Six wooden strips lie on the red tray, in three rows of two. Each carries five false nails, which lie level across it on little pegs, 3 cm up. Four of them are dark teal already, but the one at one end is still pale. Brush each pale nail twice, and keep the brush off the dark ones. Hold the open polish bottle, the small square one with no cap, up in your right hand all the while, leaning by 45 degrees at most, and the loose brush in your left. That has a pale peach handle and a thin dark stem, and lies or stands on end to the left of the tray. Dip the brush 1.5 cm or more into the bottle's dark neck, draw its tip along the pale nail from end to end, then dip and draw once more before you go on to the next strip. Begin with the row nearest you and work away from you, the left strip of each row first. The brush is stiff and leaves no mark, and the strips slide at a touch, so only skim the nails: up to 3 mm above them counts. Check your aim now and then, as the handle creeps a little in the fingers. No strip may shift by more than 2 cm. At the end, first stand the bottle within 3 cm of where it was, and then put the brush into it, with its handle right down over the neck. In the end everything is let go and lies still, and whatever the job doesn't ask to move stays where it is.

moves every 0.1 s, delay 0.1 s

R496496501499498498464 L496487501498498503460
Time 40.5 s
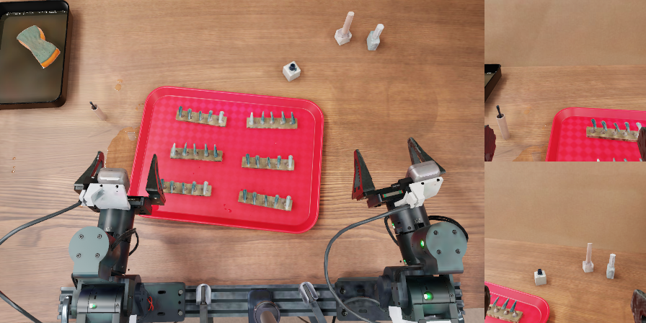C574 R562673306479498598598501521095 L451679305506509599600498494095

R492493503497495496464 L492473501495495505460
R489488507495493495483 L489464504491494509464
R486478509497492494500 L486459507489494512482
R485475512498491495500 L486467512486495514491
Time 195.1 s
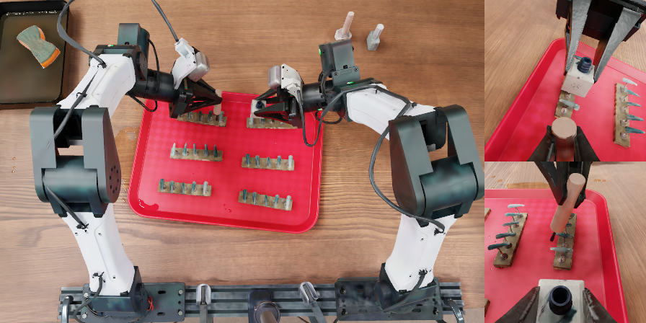C574 R509704339408540503506506600027 L490698341589545500516467407013

L503502492497501497490
L503501493498501498490
L503502493497501498490
L503502493497501498490
L502502493498500498490
L501501495
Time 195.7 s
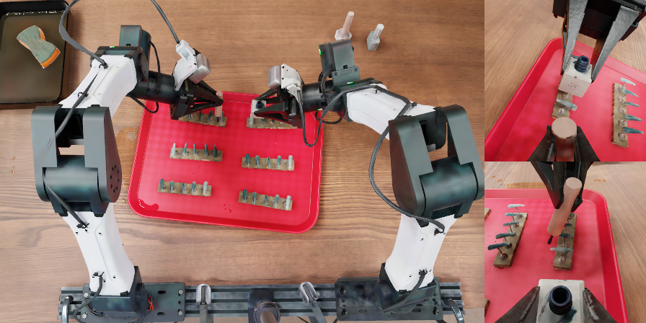C574 R509704339408540503506506600027 L491699340590544499515466407013

L501499498
L500496502
L500496502
L500497502
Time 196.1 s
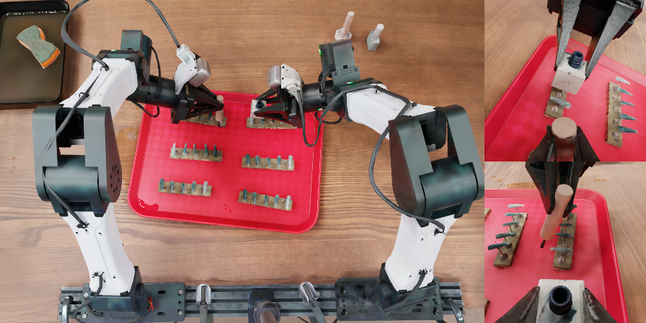C574 R509704339408540503506506600027 L491700339590543498515464408013

L500497502
L500497501
L500497500
L500497500
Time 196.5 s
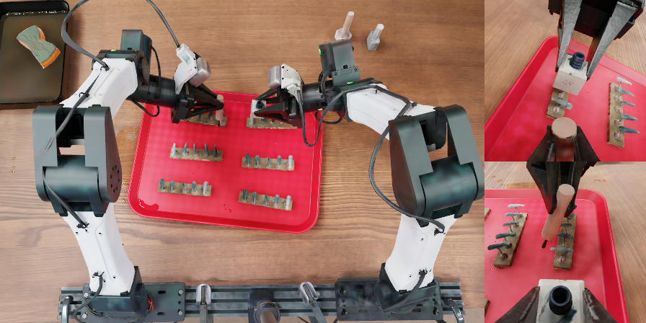C574 R509704339408540503506506600027 L491700339590543498515465408013

L500497500
L500497500
L500497500
L500497500
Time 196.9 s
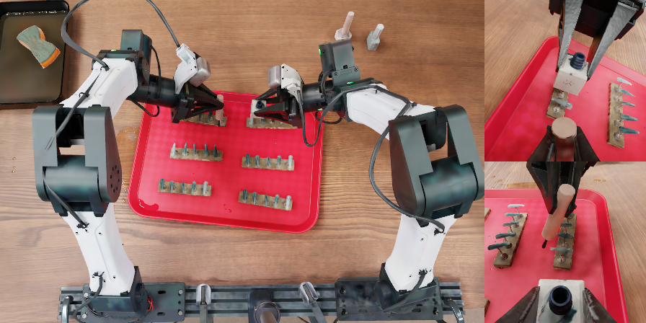C574 R509704339408540503506506600027 L491700339590543498515465408013

L500498500
hold
hold
hold
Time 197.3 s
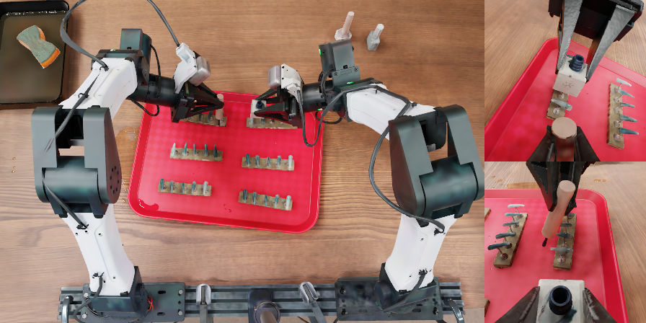C574 R509704339408540503506506600027 L491699339590543499515465407013

hold
L492489506501498502490
L485477512502495503490
L485475513503495504490
L486477514504495504490
L492493508502498502490
L498506503501500501490
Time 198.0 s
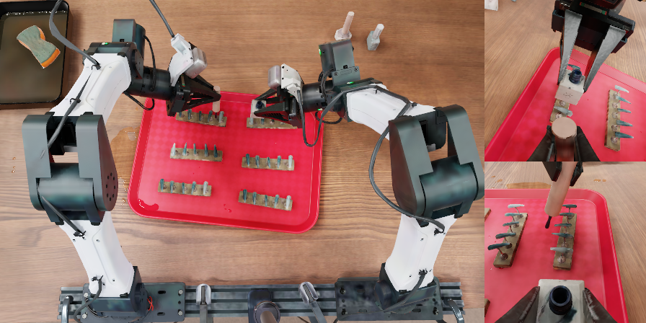C574 R509704339408540503506506600027 L490693341590544502517468407013

L500511501500501500490
L502514499499502499490
L502516498
L503518497498502499490
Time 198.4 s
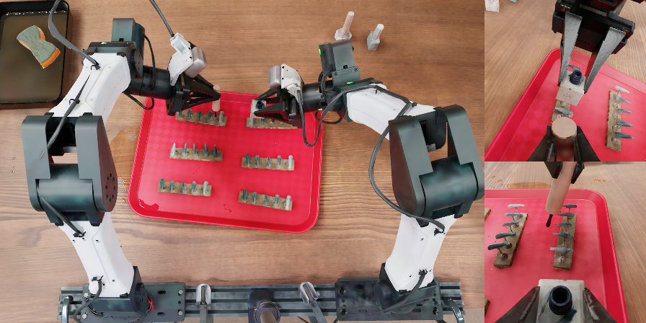C574 R509704339408540503506506600027 L490692341590544502517469407013

L503520496496502499490
L503520496496502499490
L502522496495502499490
L502520497495502499490
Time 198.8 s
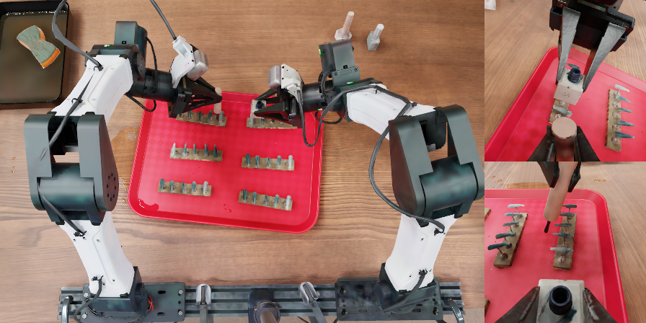C574 R509704339408540503506506600027 L490694340590543501516468407013

L501517497496502499490
L501515498497501499490
L501513498497501499490
L501513498497501499490
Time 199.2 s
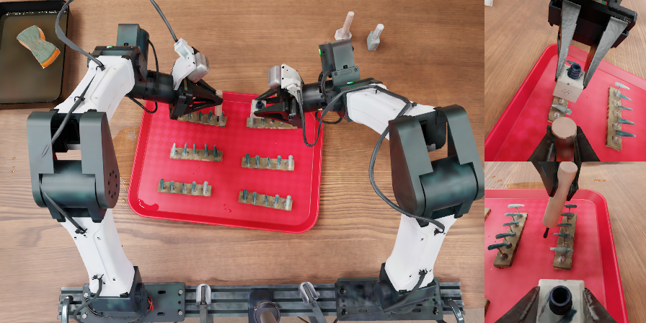C574 R509704339408540503506506600027 L491696340590543500516468407013

L501512499497501499490
L500511499
L500506499
hold
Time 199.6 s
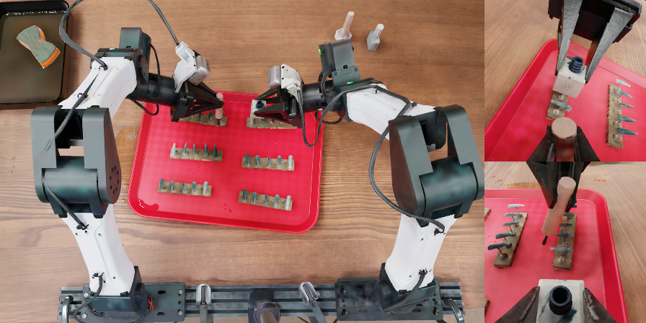C574 R509704339408540503506506600027 L491699339590543499515465407013

hold
hold
L500499503504501501490
L501497506508502501490
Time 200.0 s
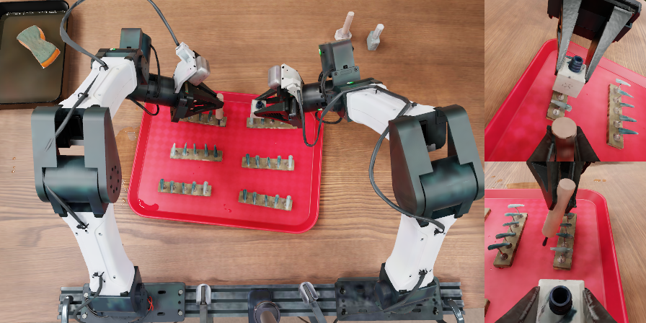C574 R509704339408540503506506600027 L491699339591542498514466407013

L501497507507501501490
L501497509506500501490
L501497510505499501490
L501497511504498501490
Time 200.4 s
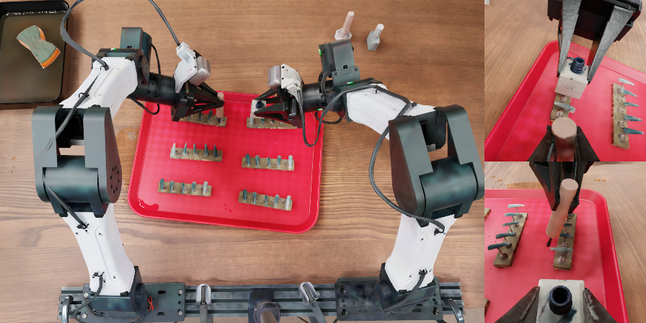C574 R509704339408540503506506600027 L491699340591542499513469406013

L501497511504498501490
L501497509503498501490
L502497508503499501490
L502496508503499501490
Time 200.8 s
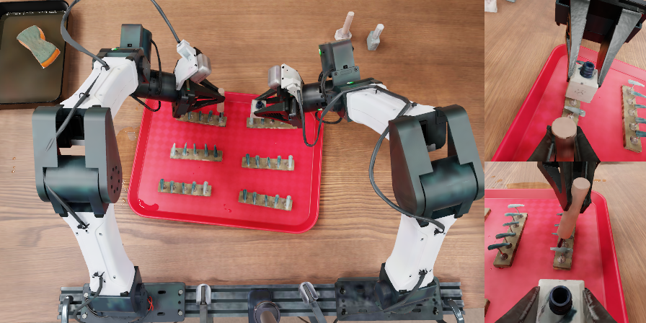C574 R509704339408540503506506600027 L492699342591542502514475404013

L502496508506500501490
L501496509509501501490
L501496509510502501490
L501496508510502501490
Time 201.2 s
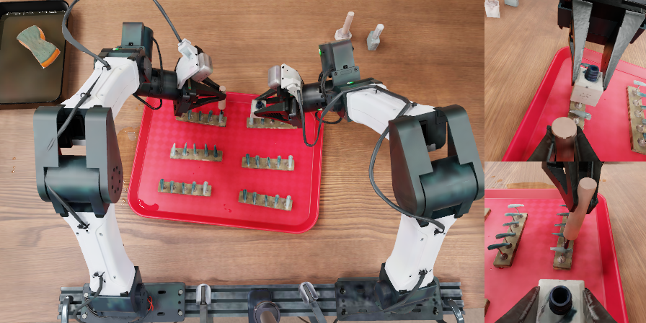C574 R509704339408540503506506600027 L492698344591542503513478403013

L502496510508500501490
L502495512505499500490
L503474508504499500490
L503453507506501499490
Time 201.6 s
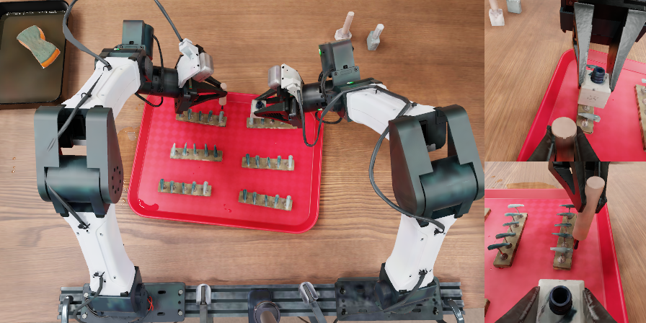C574 R509704339408540503506506600027 L493698345591541505512486402013

L510438503508502498490
L515428500511503497490
L522437493511504497490
L524451489509504497490
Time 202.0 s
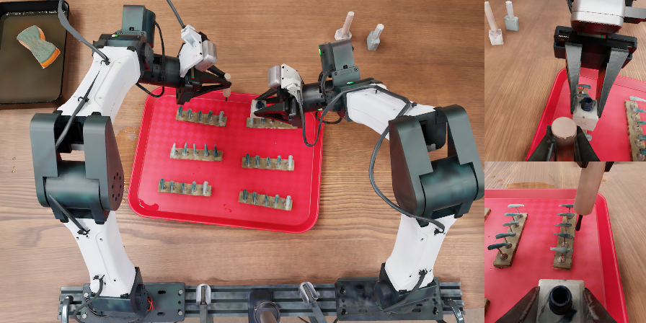C574 R509704339408540503506506600027 L496686345592540503508488401013

L524466490506503497490
L522474492505502497490
L519482493503501498490
L516487493
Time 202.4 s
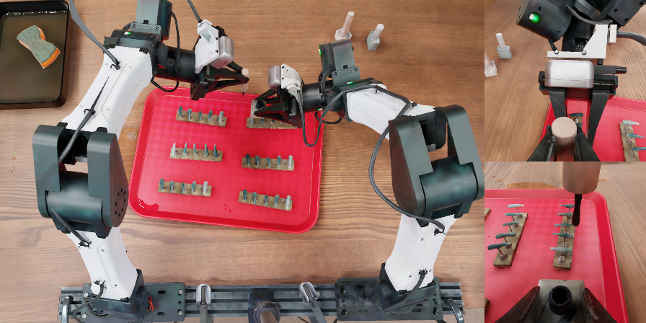C574 R509704339408540503506506600027 L505678342593537500502495400013

L513491495
L511493496500499500490
L508495497502501499490
L505497498503502498490
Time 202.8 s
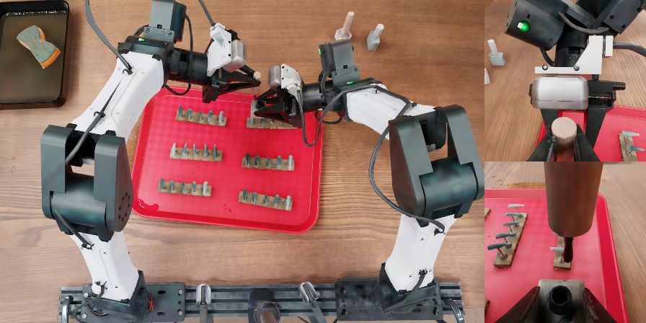C574 R509704339408540503506506600027 L510679341593536499500496400013

L503498499504502498490
L502502498502501498490
L503506498500501499490
L502506498
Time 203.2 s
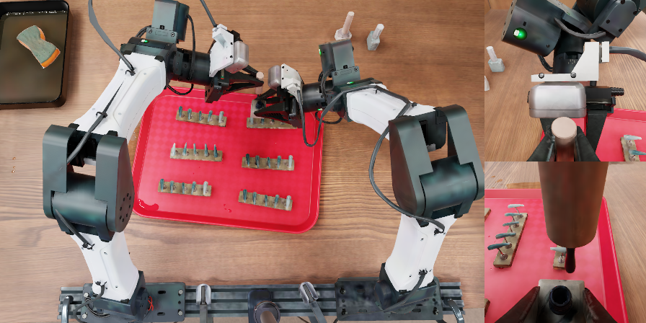C574 R509704339408540503506506600027 L511679340594534498499498400013

L502506498
L502508498498500501490
L502507498
L501505499
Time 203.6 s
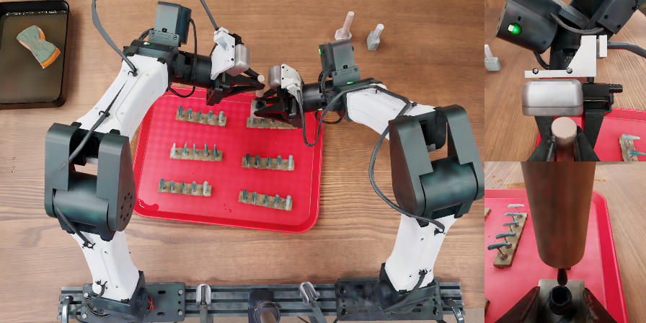C574 R509704339408540503506506600027 L511680340594534497498497400013

L500503500
L500503500
L500503500
L500503500
L500503500
L500502500
hold
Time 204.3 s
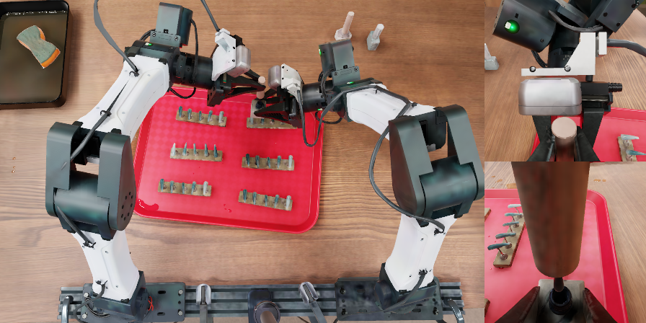C574 R509704339408540503506506600027 L512681339594534496497496400013

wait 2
L498502502501500501490
L497503504
L498505504
L498505504501500501490
L498505504501500501490
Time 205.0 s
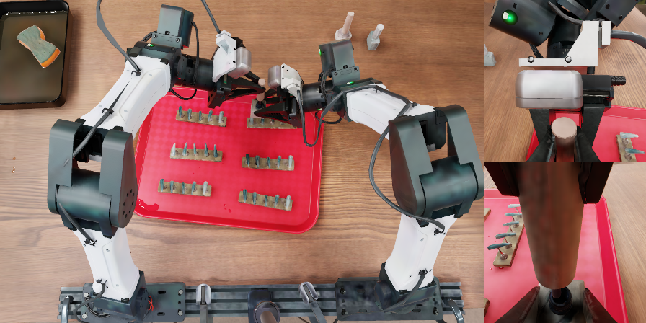C574 R509704339408540503506506600027 L512683339594535496497494400013

L498503504
L498503504501500501490
L498503504
L498503504501500501490
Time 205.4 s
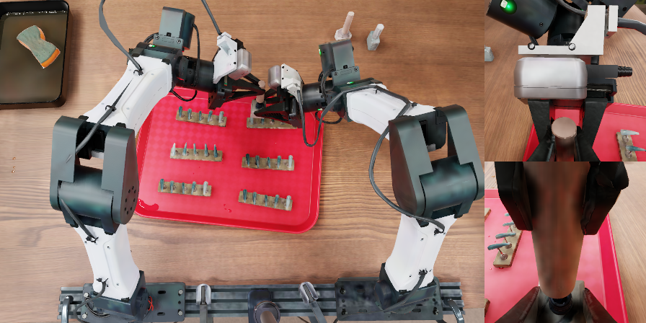C574 R509704339408540503506506600027 L512685340593535495497492400013

L498504503500500500490
L499505502
L500504501500500500490
L500502501
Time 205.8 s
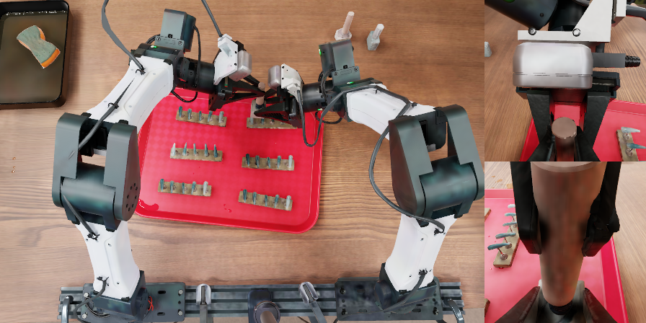C574 R509704339408540503506506600027 L512687340593536494498491400013

hold
hold
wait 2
L499489500504500499490
L499477499507500499490
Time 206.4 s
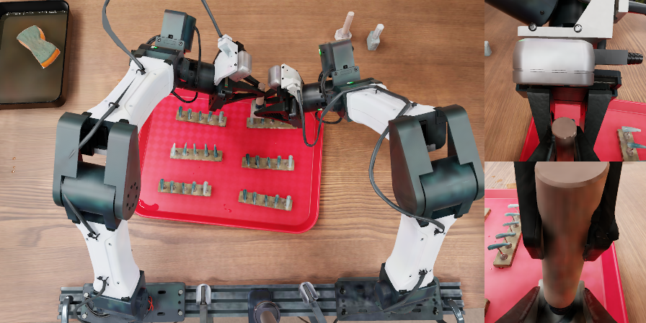C574 R509704339408540503506506600027 L512688340593536494498491400013

L499467498509500498490
L498457496511500498490
L498457496511500498490
L499463496510500498490
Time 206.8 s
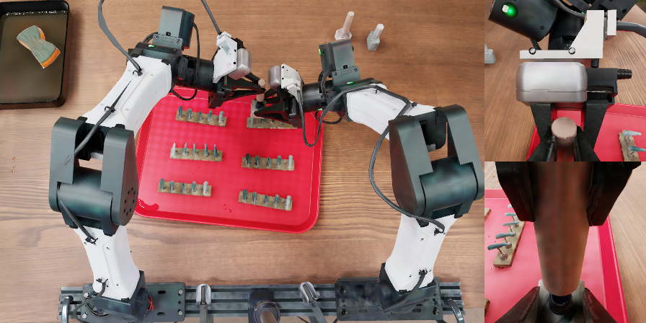C574 R509704339408540503506506600027 L512683340594535496498496400013

L485478503503497501490
L472487509497493504490
L469489514498493504490
L463494517498491505490
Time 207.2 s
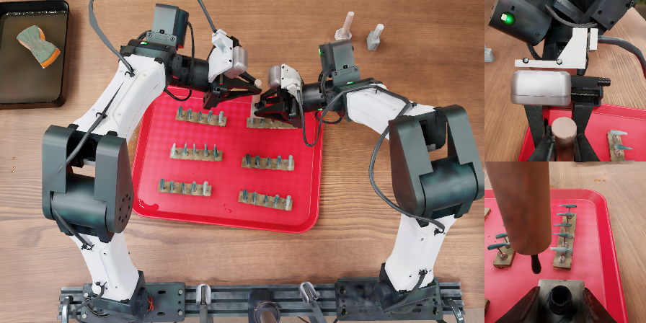C574 R509704339408540503506506600027 L508680338593537497500490400013

L461503512495491505490
L468507509495493505490
L471515505493494504490
L474521501491494504490
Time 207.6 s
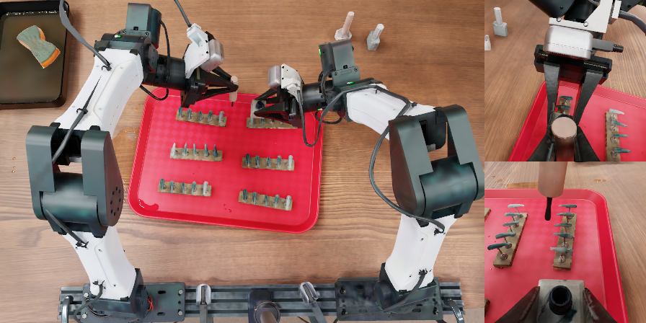C574 R509704339408540503506506600027 L499682340591541501509481402013

L477519500492495503490
L479520499491495503490
L481520499491495503490
L483520501493495503490
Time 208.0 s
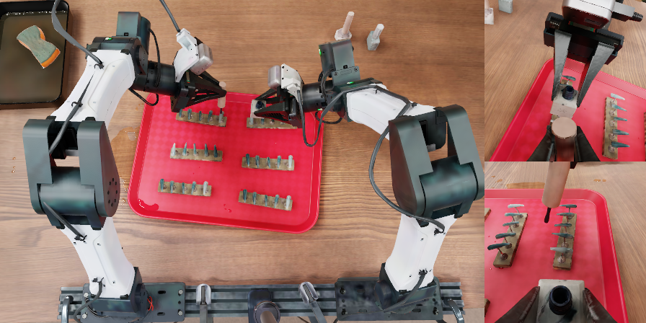C574 R509704339408540503506506600027 L492689340590544501515471405013

L484518503495495502490
L487515502495496502490
L488513503496496501490
L495508502500499499490
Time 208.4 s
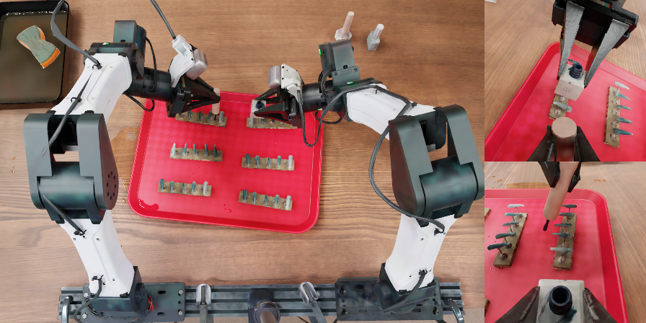C574 R509704339408540503506506600027 L489695340589545501518466408013

L501504500502501498490
L505501499503503497490
L505498499504503496490
L504500498503503497490
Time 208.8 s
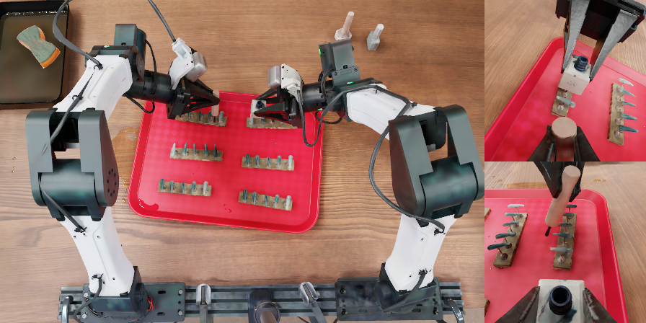C574 R509704339408540503506506600027 L489697340589546501519465408013

L505501498501502497490
L505503497500502497490
L504505496499502497490
L503502497
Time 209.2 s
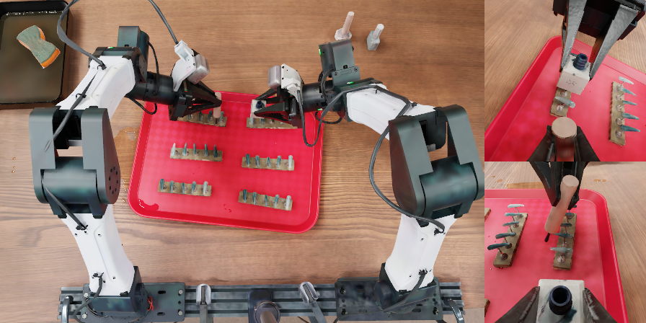C574 R509704339408540503506506600027 L490699340589545499517465408013

L502499498
L502496498
L502496498
L502496498
L502496498
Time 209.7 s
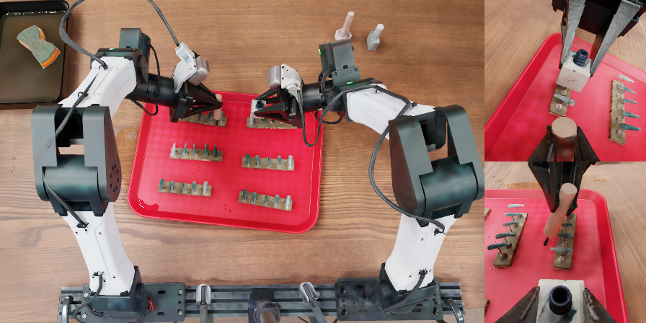C574 R509704339408540503506506600027 L490700339590545499516465408013

L502496499
L501497499
L501498499
hold
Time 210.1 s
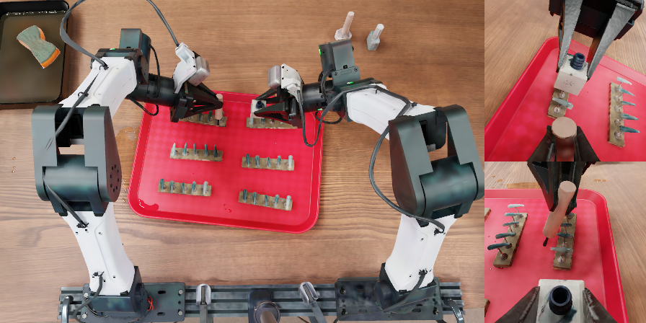C574 R509704339408540503506506600027 L491699339590543498515465407013

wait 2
L500498504500498501490
L501496508500497501490
L501496510500497501490
L501495510500496501490
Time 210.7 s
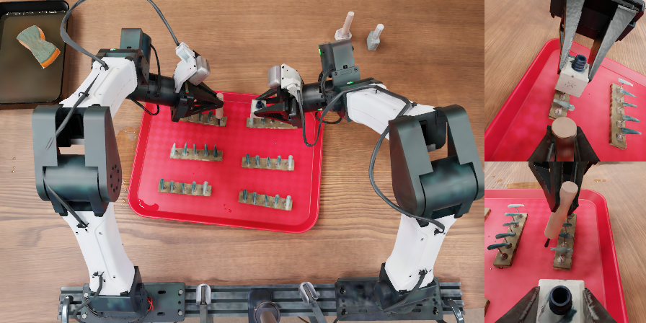C574 R509704339408540503506506600027 L491699340591542499515466407013

L500495512502497501490
L500495511502497501490
L500495511503497501490
L501495511504498501490
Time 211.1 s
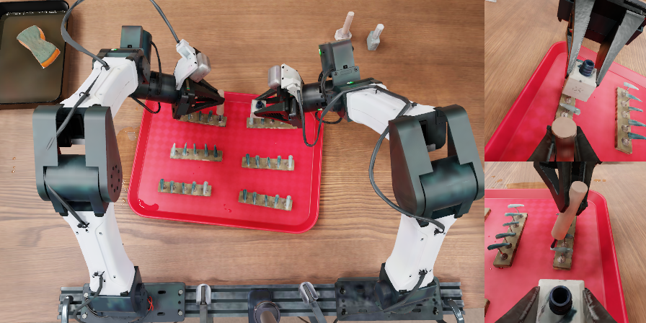C574 R509704339408540503506506600027 L491699342591542501517467407013

R506487503502501501490 L501495509503498501490
R513474507505503501490 L501495509504499501490
R521474501504504501490 L501495509507500501490
R530473498504506501490 L501495510509501501490
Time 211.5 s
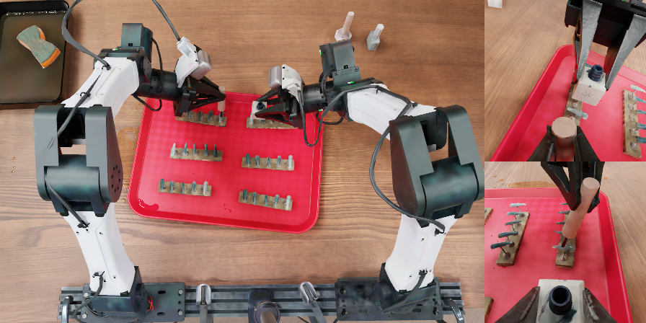C574 R510703338409540503507507600027 L492699344591542503517470406013

R534482495503506501490 L501495510510501501490
R533493493502506501490 L501494510510501501490
R529498493502504501490 L501494511507499501490
R526497492502504501490 L501494511505498500490
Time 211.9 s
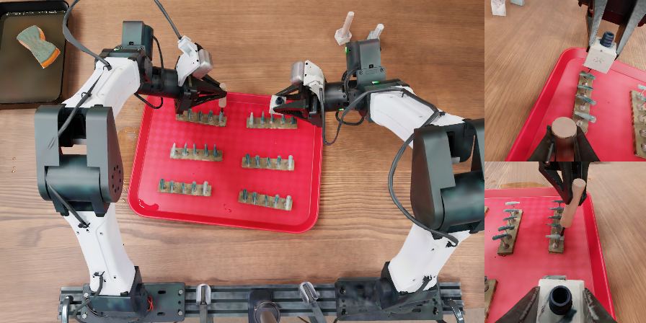C574 R520700339409541511514505599027 L493699346591542505516476404013

R520494494504503501490 L501479509504499500490
R516493496505502502490 L501465507504500500490
R512493497505501502490 L501455508507501500490
R511496496503501502490 L507445508511503499490
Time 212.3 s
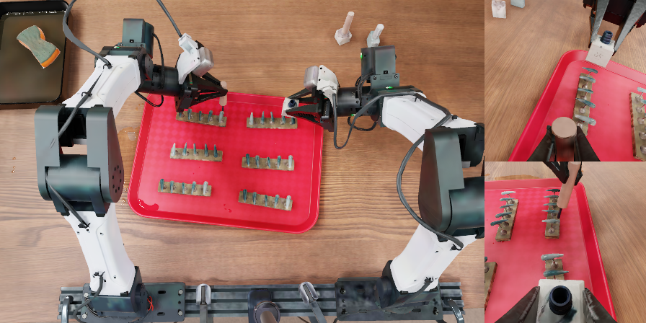C574 R526701338410541515518503598027 L493697346591542504516475404013

R509499495 L512440503513504499490
R508500495501501502490 L515442501513505499490
R502499495500499502490 L521447498512506498490
R497498495500496503490 L527452496511507498490
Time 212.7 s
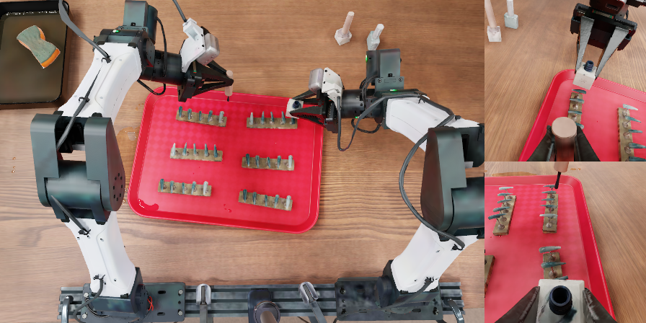C574 R528702338410541517519502598027 L497685345591541502511480403013

R493498495499495503490 L530456493509507498490
R493499497500496503490 L535465494510508497490
R494501499499497503490 L537471496511508496490
R495500499499497502490 L528477500509505497490
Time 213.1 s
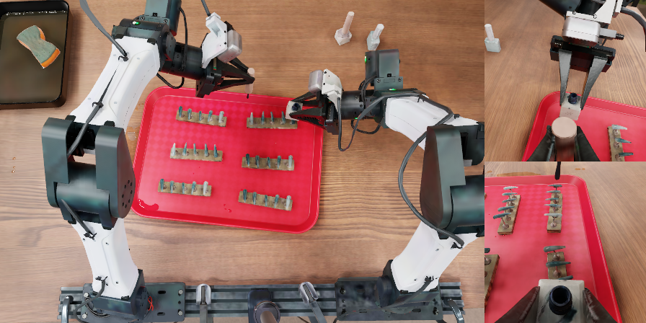C574 R528703337410540514517503599027 L508678342592539495500485401013

R495502500499497502490 L526480501507505497490
R495502500499498502490 L526482502507505497490
R496501499 L527486503507505497490
R496499499 L527493502505505497490
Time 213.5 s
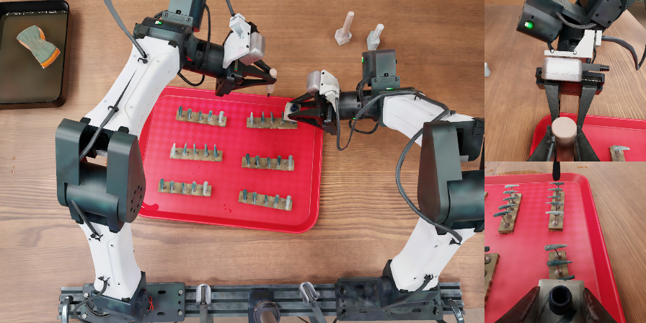C574 R527704337409540513516505599027 L518674340592537490492493401013

R497498499 L522498504503503498490
R497498499 L518499506503502498490
R497498499 L515498507503502499490
R497498499 L513497507503501499490
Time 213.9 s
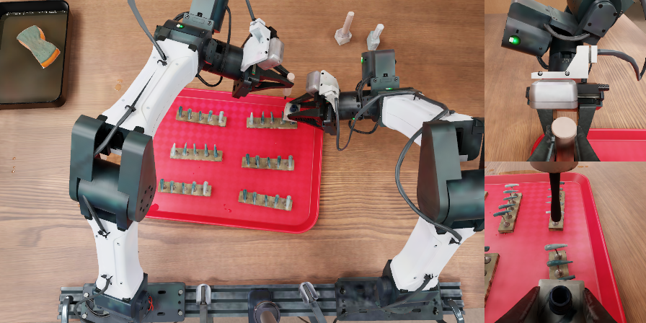C574 R527704337409540512516505599027 L525676338592536485486496401013

R498498499 L509501505503502498490
R498498500 L506503502503502498490
L504506502503502498490
L503506501503502498490
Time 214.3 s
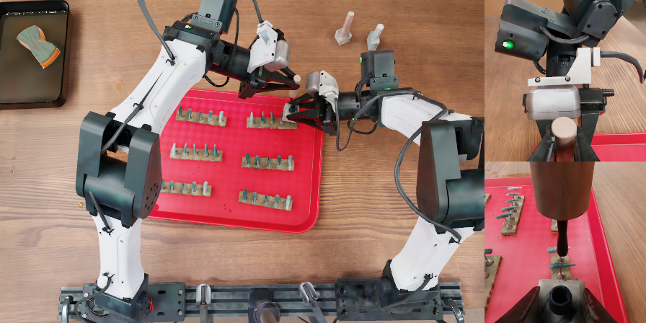C574 R526704337409539511515505599027 L527677338592535483484496401013

L502508500
L502511500499501500490
L502509501
L502509501
